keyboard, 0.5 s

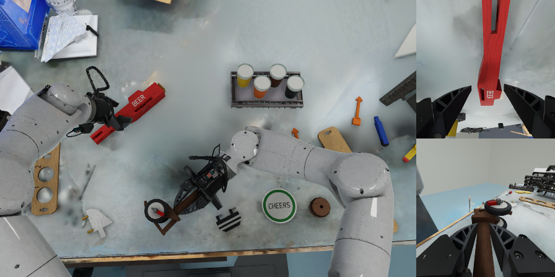R -73 961 147, -72 35 -60, -64 -3 76, 22. L -265 962 438, 36 87 34, -70 0 72, 74. Camera 1026, 0 94 34, 100 0 0

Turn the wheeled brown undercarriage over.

R> d9 r27 w34 i31 q8 l8 x22
